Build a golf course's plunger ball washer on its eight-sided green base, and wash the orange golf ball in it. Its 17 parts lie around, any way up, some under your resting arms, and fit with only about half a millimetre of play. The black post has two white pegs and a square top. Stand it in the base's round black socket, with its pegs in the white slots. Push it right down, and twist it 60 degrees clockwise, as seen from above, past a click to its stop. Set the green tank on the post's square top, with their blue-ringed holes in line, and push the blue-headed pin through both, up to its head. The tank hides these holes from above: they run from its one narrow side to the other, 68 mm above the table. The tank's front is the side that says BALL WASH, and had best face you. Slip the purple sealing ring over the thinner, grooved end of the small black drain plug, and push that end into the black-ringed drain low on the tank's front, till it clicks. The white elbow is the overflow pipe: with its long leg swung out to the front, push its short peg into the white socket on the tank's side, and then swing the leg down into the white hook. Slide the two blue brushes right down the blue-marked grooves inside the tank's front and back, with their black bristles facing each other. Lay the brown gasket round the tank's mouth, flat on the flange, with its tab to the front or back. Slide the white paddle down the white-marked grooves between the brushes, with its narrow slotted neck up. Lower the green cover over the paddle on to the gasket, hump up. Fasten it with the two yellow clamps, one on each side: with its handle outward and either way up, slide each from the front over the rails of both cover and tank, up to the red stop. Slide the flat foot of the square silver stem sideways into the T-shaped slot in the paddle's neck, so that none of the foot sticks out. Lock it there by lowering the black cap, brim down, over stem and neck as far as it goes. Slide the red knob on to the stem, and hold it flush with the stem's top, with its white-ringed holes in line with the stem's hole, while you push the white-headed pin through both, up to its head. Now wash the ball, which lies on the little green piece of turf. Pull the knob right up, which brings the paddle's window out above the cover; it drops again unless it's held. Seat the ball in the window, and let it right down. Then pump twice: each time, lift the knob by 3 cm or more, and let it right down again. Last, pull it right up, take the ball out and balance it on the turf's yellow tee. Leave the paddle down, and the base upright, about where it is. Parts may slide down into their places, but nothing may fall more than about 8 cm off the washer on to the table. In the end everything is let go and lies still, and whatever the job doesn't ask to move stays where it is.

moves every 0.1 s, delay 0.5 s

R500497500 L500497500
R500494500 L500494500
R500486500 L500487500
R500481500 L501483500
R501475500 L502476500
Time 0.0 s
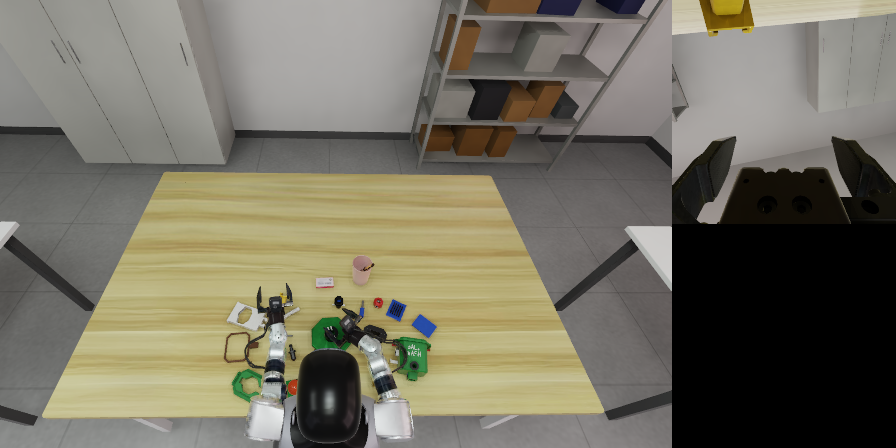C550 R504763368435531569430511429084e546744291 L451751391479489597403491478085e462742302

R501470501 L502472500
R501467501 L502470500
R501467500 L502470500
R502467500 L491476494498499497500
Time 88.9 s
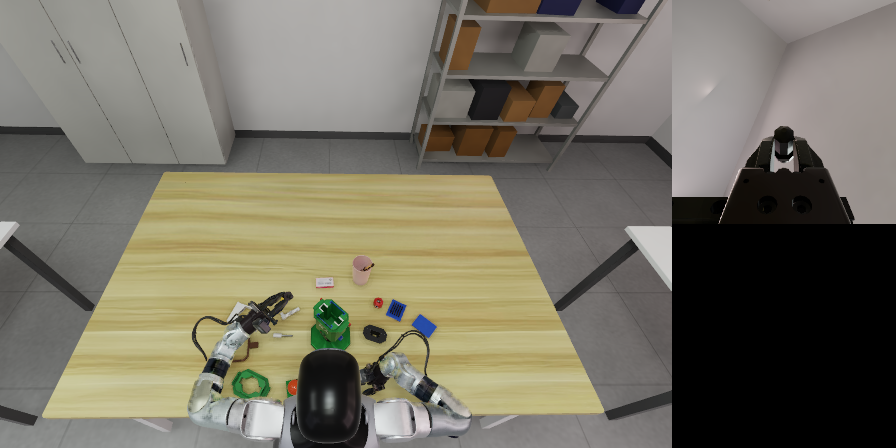C550 R525774316452587488523500403041e576721288 L471702357577457547439429535015e426721294

R497506498
R496506499
R495507498
R497506499500500501460
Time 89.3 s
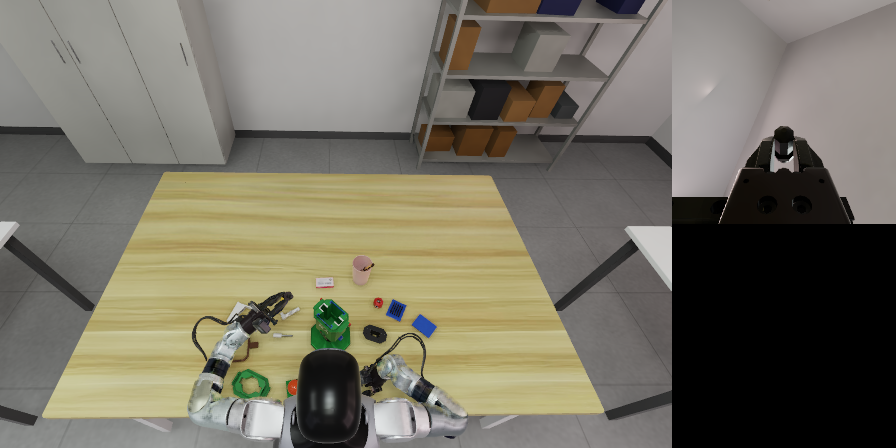C550 R523778316452587488523500403041e575724288 L471702357577457547439429535015e426721294

R500504499500500500460
R501504500500501500472
R501503500500501499472
R501503500500501499472
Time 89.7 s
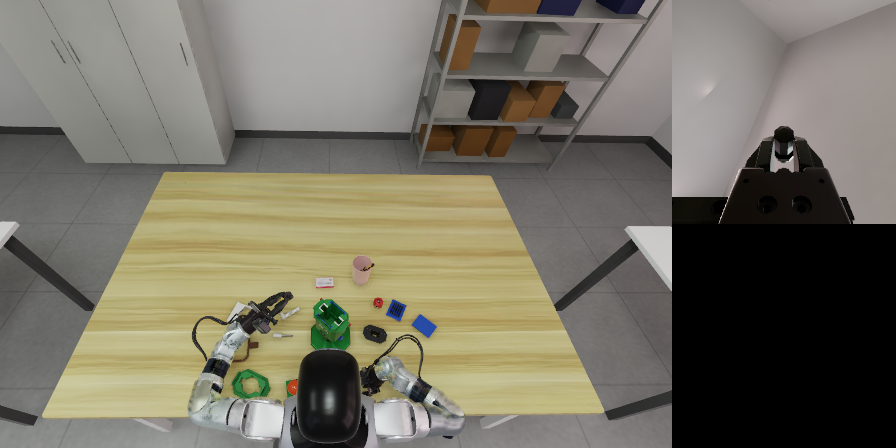C550 R522780316452587488523500403041e574725289 L471702357577457547439429535015e426721294

R501503500
R502503500
R502503500
R501503500
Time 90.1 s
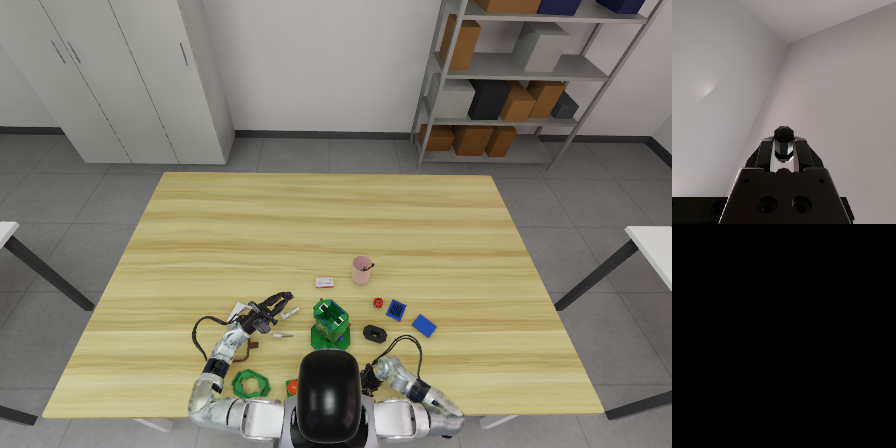C550 R521780315451586488525501403029e573726289 L471702357577457547439429535015e426721294

R502504500
R502504500
R502503500
R501503500
R501500500 L502501500
R502498500 L504503500
R502492500 L512509499
R502485500 L519513499499502500490
R499477501 L534521499
R498472502500501501490 L544526499
R497466511501503503490 L544523499500500502490
R496463519503504504490 L536517500501499503490
R494454527505505505490 L523510500501498502490
R494447530507505505490 L515506499
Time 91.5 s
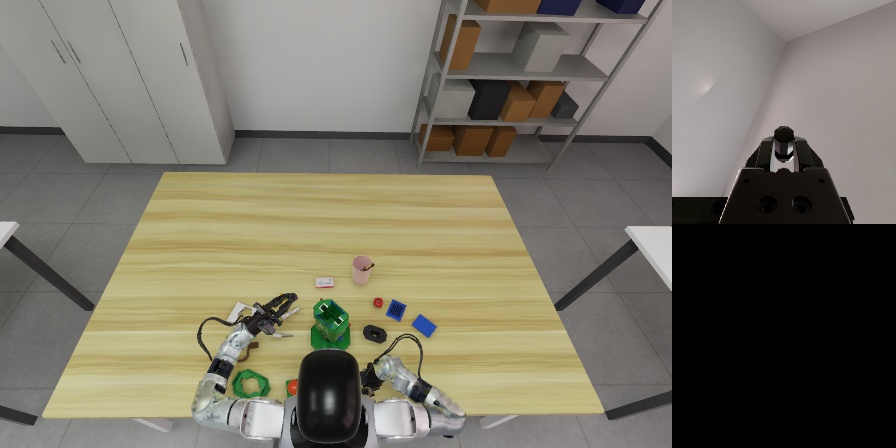C550 R522777316452587489523500403029e574724289 L475704357577456547438430536015e428724294

R493442531509504507490 L508503498
R493442530511504508490 L505503498
R492441529513503509490 L503502498
R491440529515503510490 L503502498
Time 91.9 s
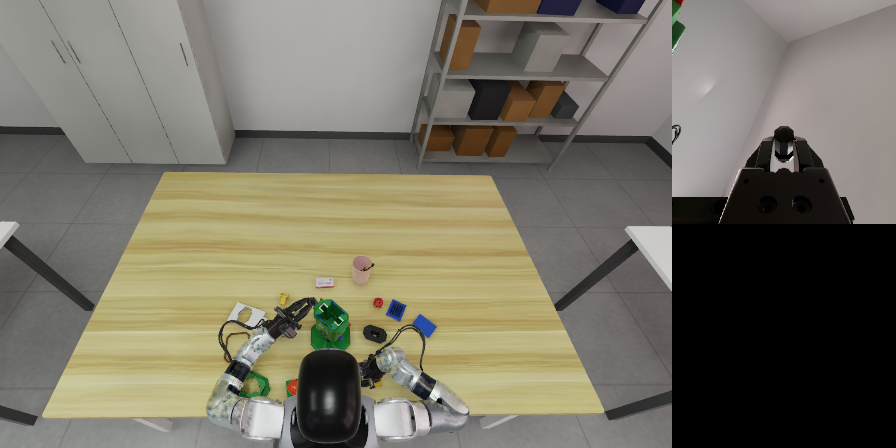C550 R521766321450586493520504402029e575721292 L488711357576456547438430536015e434731296

R488439527516503512490 L502502499
R486439526517503514490 L501501499
R484440526517503517490
R482440526516503519490
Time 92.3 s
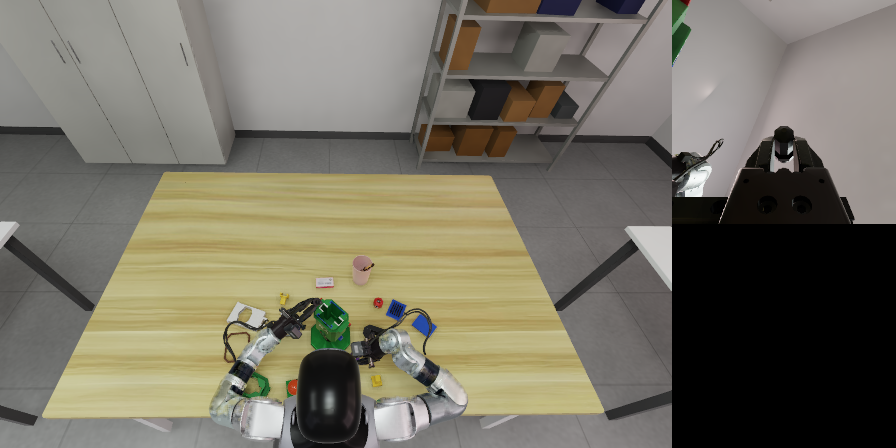C550 R519746332443582506515517403029e575717299 L490712357576456548438430534015e435732296

R475443524512502523490e485498522
R470445523509501526490
R470463515502500523490
R473478510498500518490
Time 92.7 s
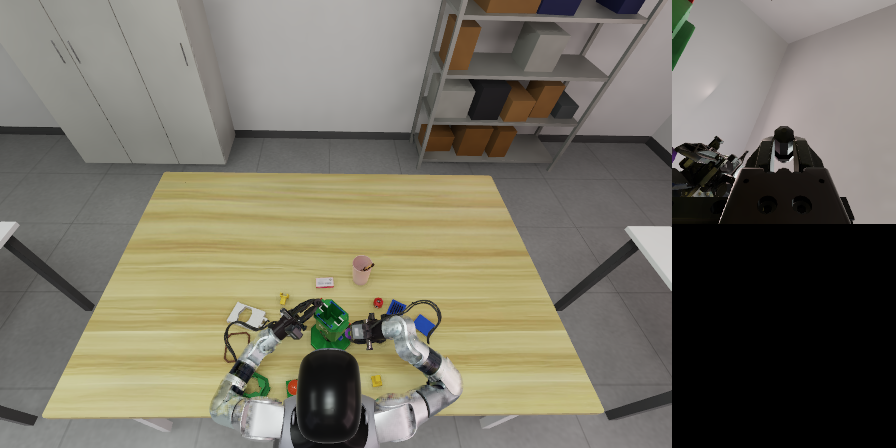C550 R514725341432570522509538408029e573714306 L491712357576456548438430535015e435732296

R482491505496500511490
R487496502497499506490
R494498501
R497498501
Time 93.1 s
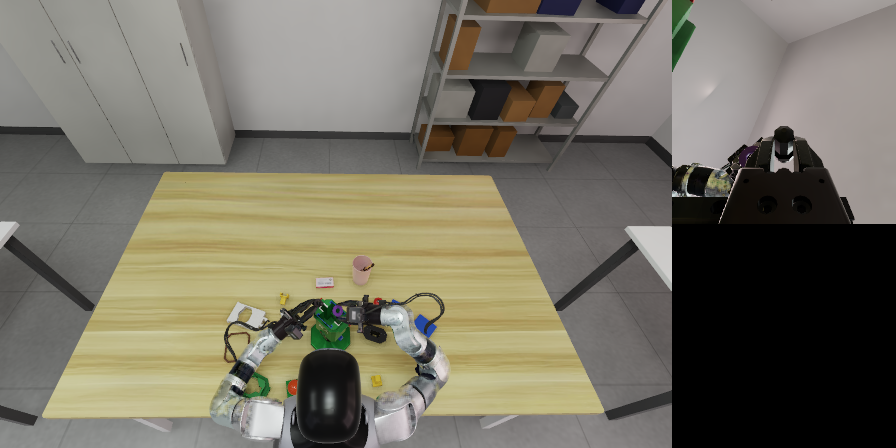C550 R504707349416545531496552414029e567714313 L491712357576456548438430535015e435732296

R499498501
R499498500
R498498500
R498498500
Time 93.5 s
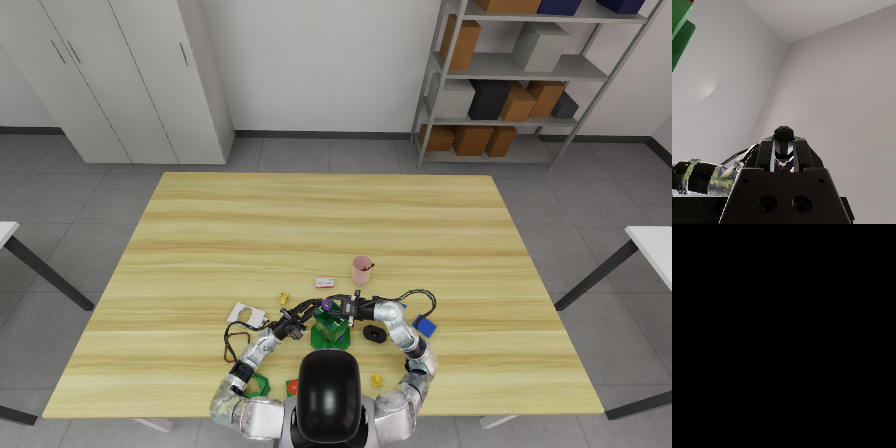C550 R498703351411534530489547413029e562717317 L491712357576456548438430535015e435732296

R499498500
hold
hold
hold
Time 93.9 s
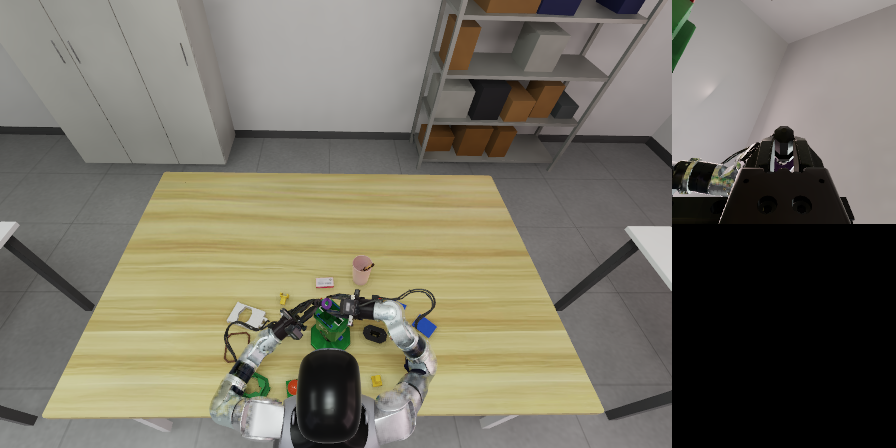C550 R498703351411534530488546412029e562717317 L491712357576456548438430535015e435732296

hold
hold
hold
hold
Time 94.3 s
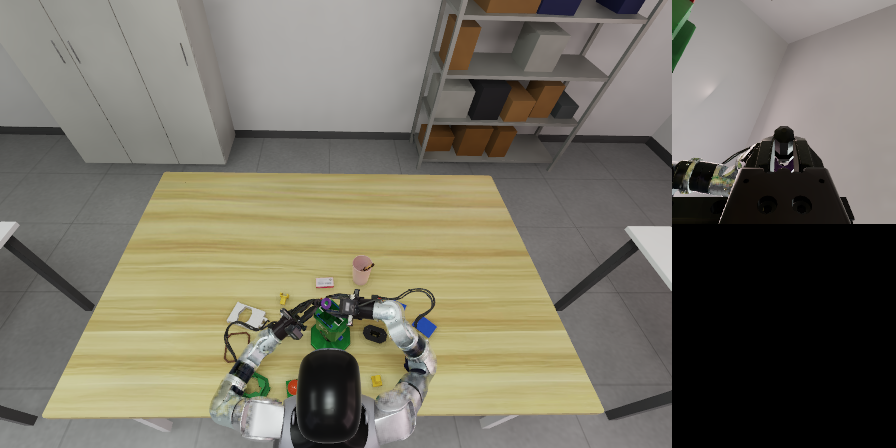C550 R497703351411534530489547412029e562717317 L491712357576456548438430535015e435732296

hold
R498502500501502499490
R497503500501503498490
R495505500501504497490
R495506500501505497490
R495506501501503498490
R496506503
R498504503
R499502502
R499503503
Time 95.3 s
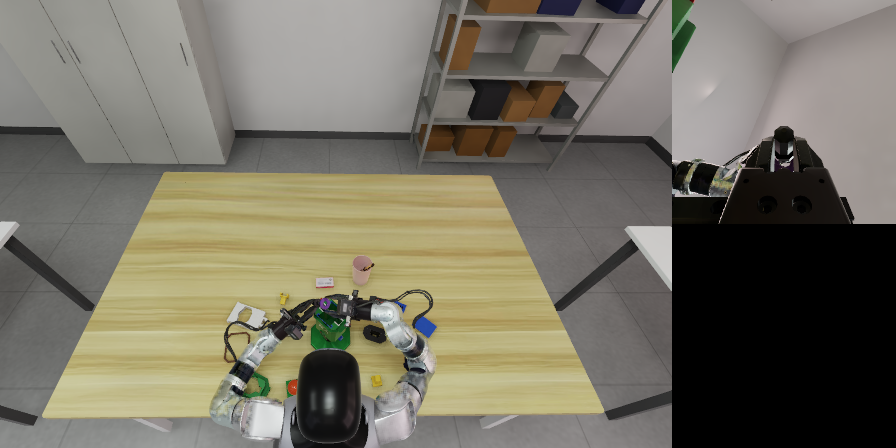C550 R496703351412535533487548413029e561717318 L491712357576456548438430535015e435732296

R499504504
R498505504
R498506504
R496507504
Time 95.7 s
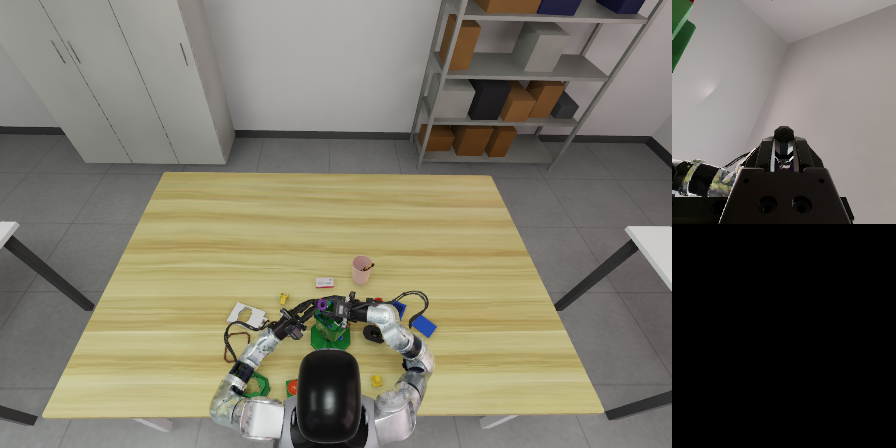C550 R495705351413536534487549414029e561717318 L491712357576456548438430535015e435732296

R496507505
R496506504
R496506504
R496506504
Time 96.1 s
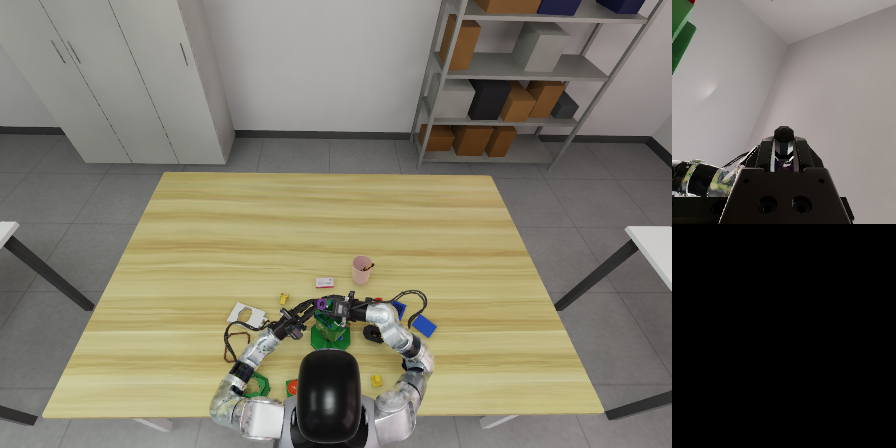C550 R494705352413536534486549414029e560717318 L491712357576457548438430535015e435732296

R497506504
R498505502 L502499498
R500500500 L502498497
R500500500 L502498497
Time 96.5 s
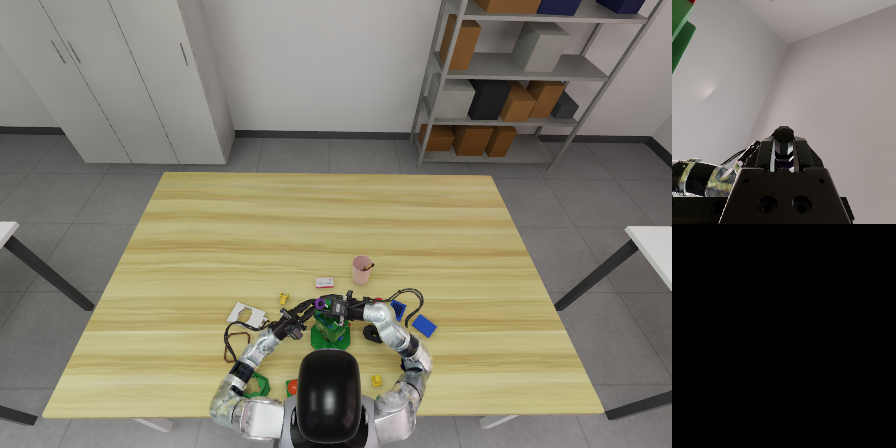C550 R493707353413536534486549414029e560718318 L491712357576456548438430535015e435732296

R501499501
R501499501
R501499501
R501499501501501501514
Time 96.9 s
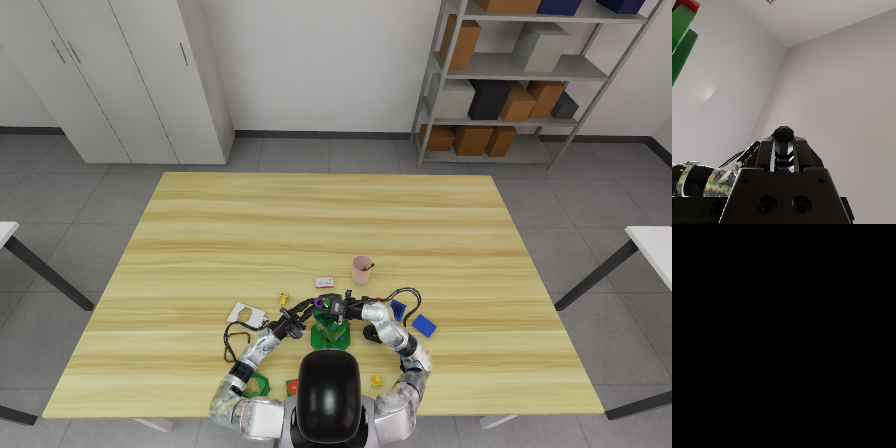C550 R492708354413536535486549414029e559719318 L491712357576457548438430535015e435732296

R501499501501501501508
R501499501501501500506
L499500502
hold
hold
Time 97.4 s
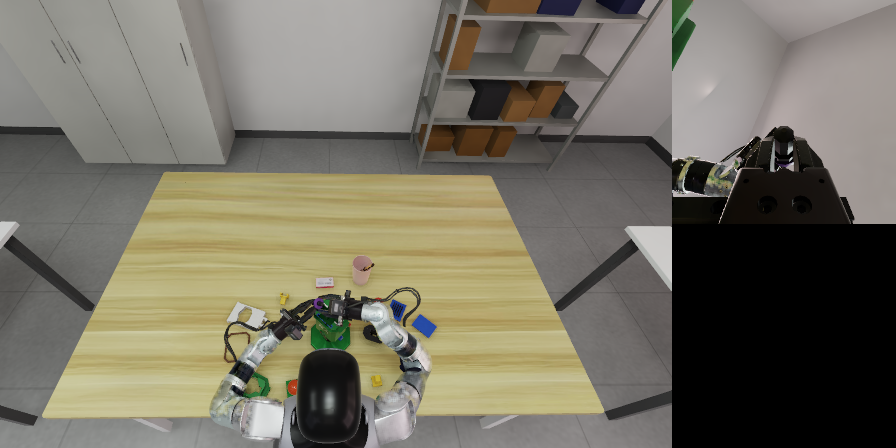C550 R492709354413537534487548414029e559719318 L491712356576456547438430535015e435732296

hold
hold
hold
hold
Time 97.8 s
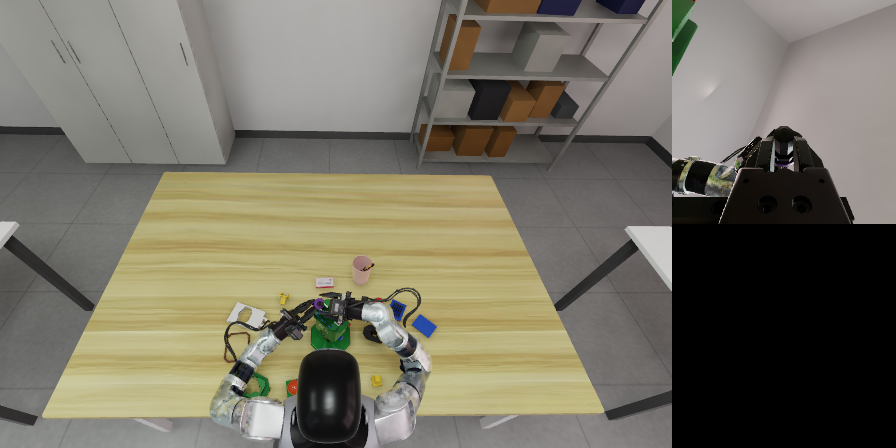C550 R492708354414536535485549414036e559719318 L491712357577457547438429535015e435732296

R502499499
R505498498
R511495496
R515494494
R520493495499501501500
R524493497499503502500
R531496512499511504500 L498501501499500502490
R535499525498518506500 L496504502497500505490
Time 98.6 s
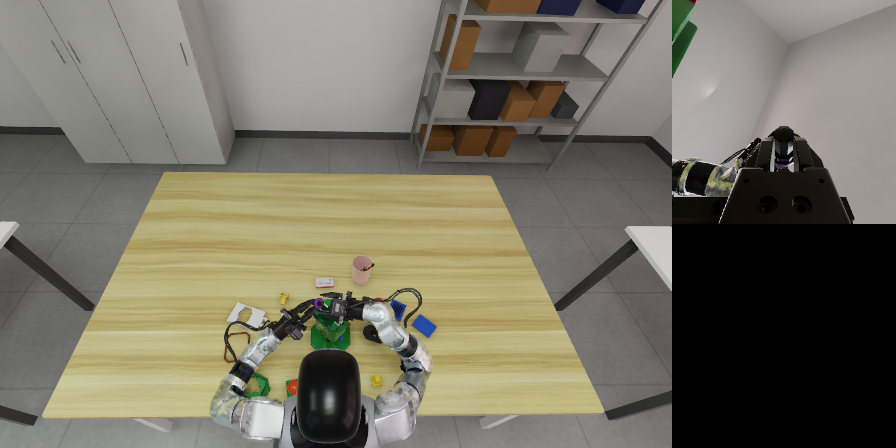C550 R494708354414536536485550415036e560718318 L491712357577457548438429535015e435732296

R545501536498524508500 L490509506492500511490
R555502541498529509500 L484512510487500515490
R562504538498530510500 L477516518478498517490
R564503534499529511500 L472517524471495516490
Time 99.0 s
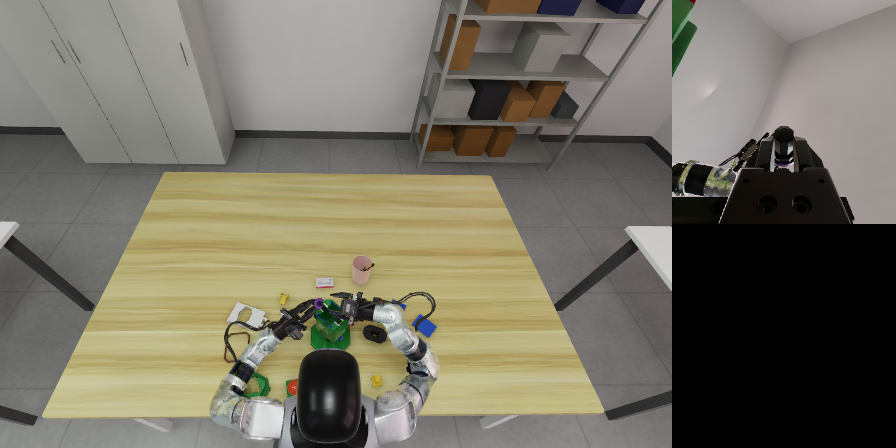C550 R501706354415536539482549415036e564718315 L491712357576457548438430535015e435732296

R567503529499529513500 L472521523465492513490
R568503525499528515500 L474524520463491510490
R570504519500527518500 L479529513462491506490
R571505515501527520500 L481531508462491505490
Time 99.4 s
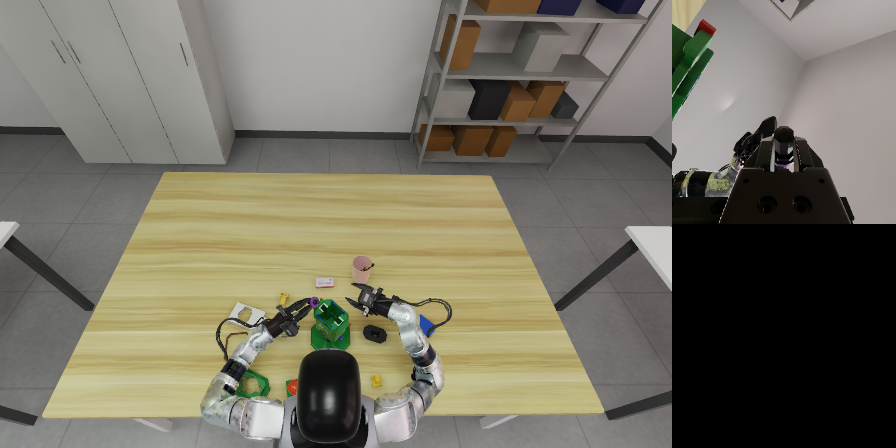C550 R517707365426530560455543422036e567722309 L487716360581473552448426543015e430727296

R572505509502527524500 L483535499460491504490
R572504506504527527500 L485536493460491503490
R567505501505525530500 L488538485459492501490
R562506499507524532500 L490538481459493500490
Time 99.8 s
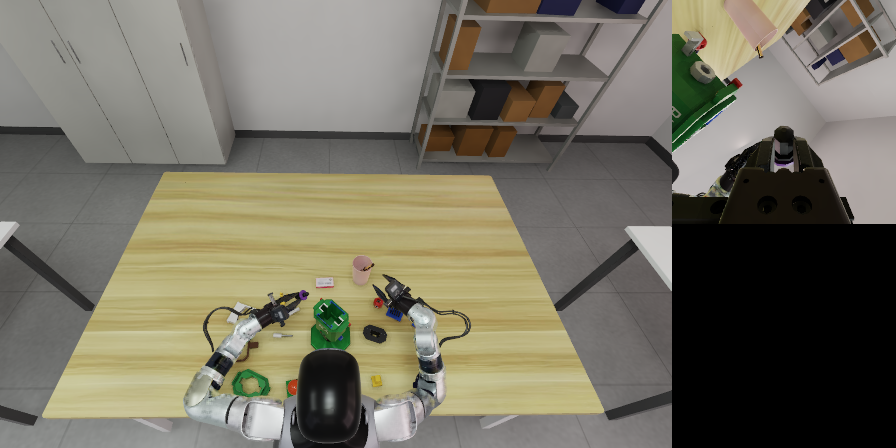C550 R539709374446522581425532442036e567726303 L477723367578509562454440565015e424716296

R548506498507520530500 L493536476459495499490
R536506499507516527500 L495534473459495498490
R520502500506510519500 L501531469459496496490
R510501502504506513500 L504528468460497494490
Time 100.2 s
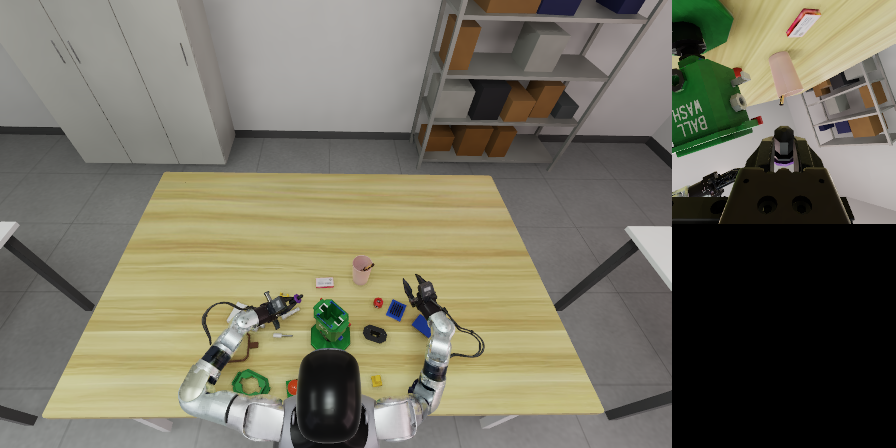C550 R564712378471507596405507471036e564732300 L473734366571540558448473581015e423710298

R502499502502502506500 L510523469460498491490
R498499501 L514519471461499489490
R495499501 L521515476462499487490
R494499501 L524514480463500486490
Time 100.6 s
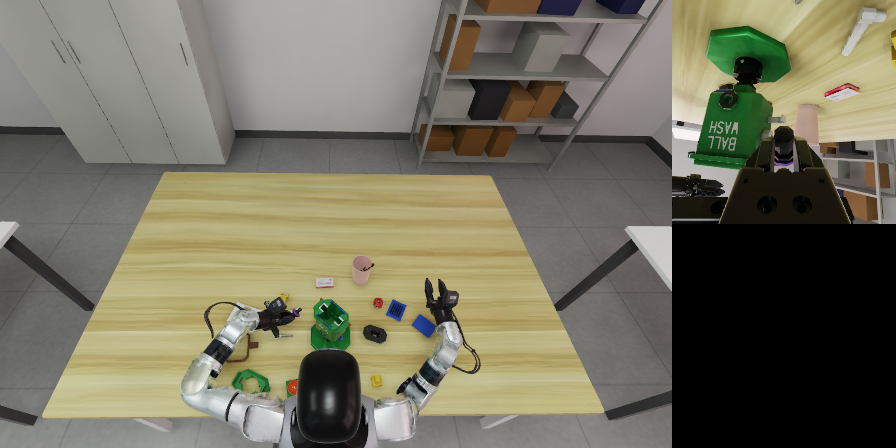C550 R581715378496494600404473495036e558736301 L472745358569562537444514582015e424709301

R494499501 L524512486469500486490
R494498501 L520511492475499489490
R495499501 L512509497484499493490
R496499501 L507506499489499496490
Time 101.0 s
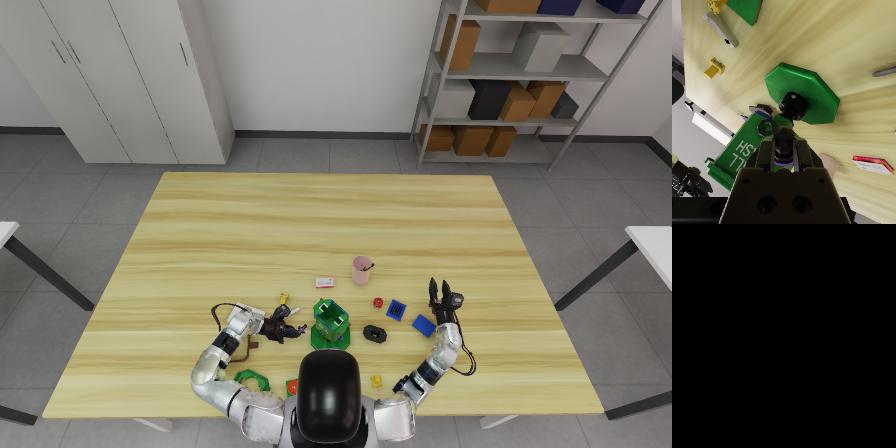C550 R584715378502492600406465499036e556737303 L477753347577564507448555565015e428712307

R498499500 L500504501495499499490
hold
L498500502
L499500502
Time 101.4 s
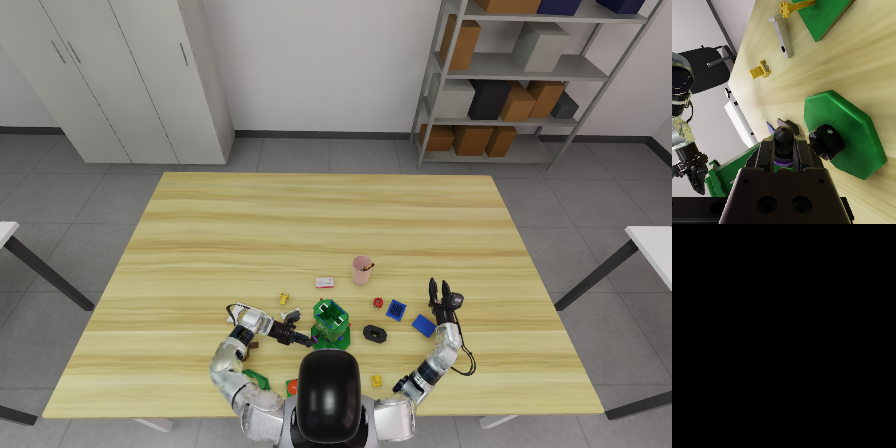C550 R583715378502491600407465498036e556737303 L487756342586548486460582541015e436717314

hold
hold
hold
hold
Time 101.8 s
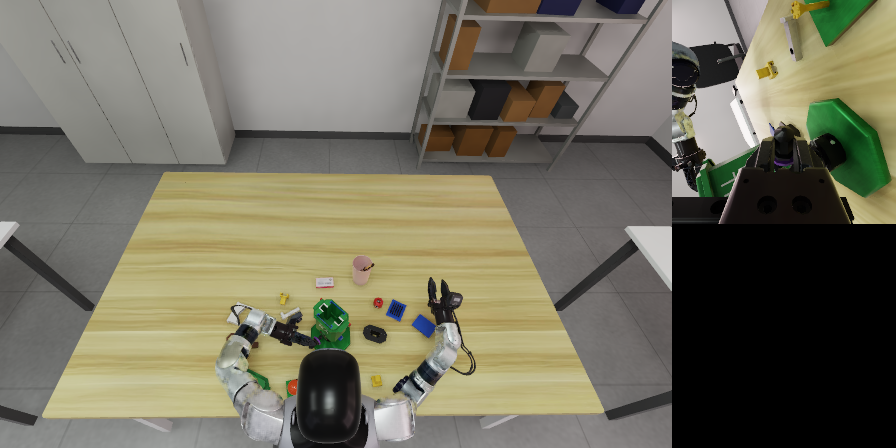C550 R582714378501491600406465498036e556737302 L489758342588545483462586534015e438718316

hold
hold
hold
hold
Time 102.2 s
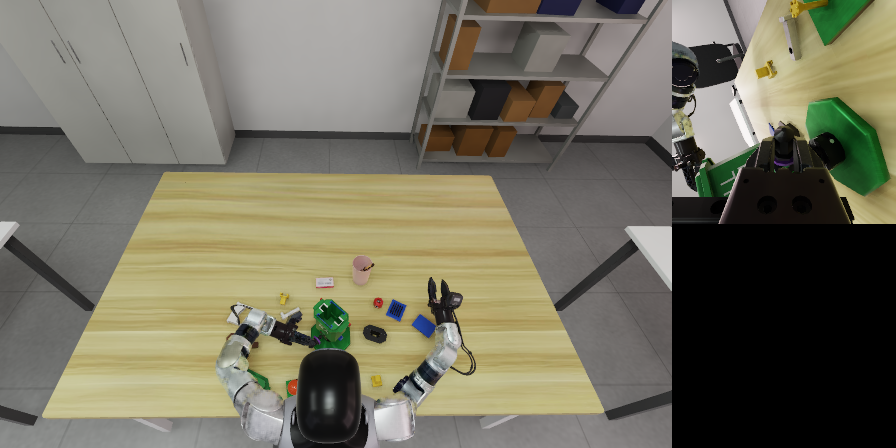C550 R582714378501491600406465498036e556737302 L488758342587545483462586534015e438718316

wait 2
L501499501501499499490
L502499502502497498490
L503499502502497498490
L502498501
L501498501
L501499501
L502500502
L503500503
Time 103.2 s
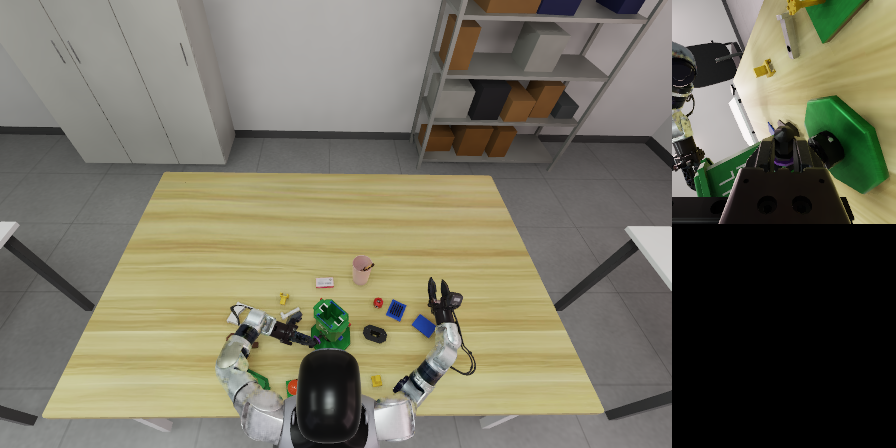C550 R582714378501491600406465498036e556737302 L489758342588545485462585535015e438718316

L503499503
L502499503
L503500504
L504500505
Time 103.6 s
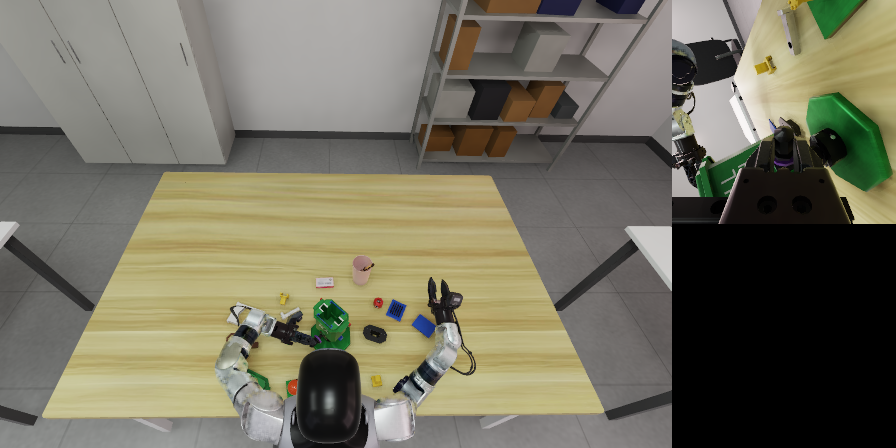C550 R582714378501491600406465498036e556737302 L489757343588545486462585536015e438718316

L505500505
L504500505
L504500504
L503500504
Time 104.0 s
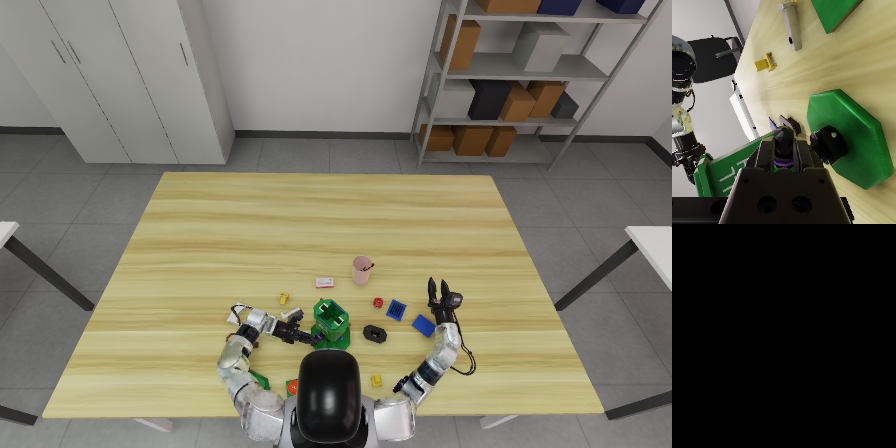C550 R582714378501491600406465498036e556737302 L490757344588545487462586535015e439718316

L503500503
L503500504
L503500504
L503500503
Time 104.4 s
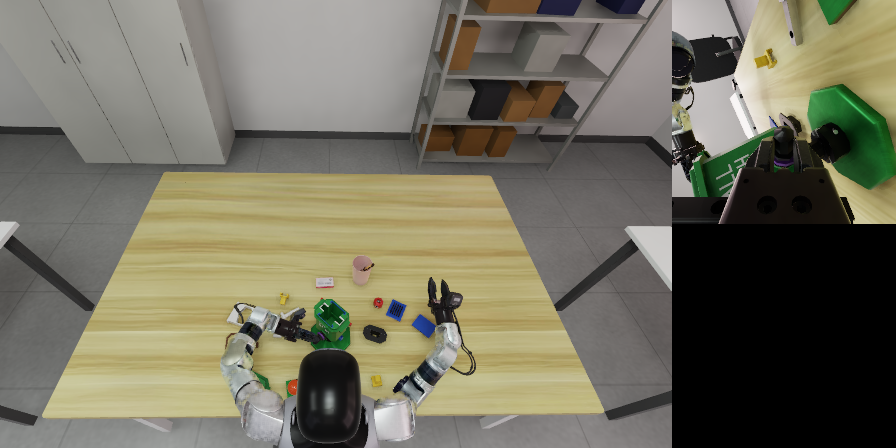C550 R582714378501491600406465498036e556737302 L492757345589544486462586535015e441718318

L502500503
L500500500500500500490
hold
hold
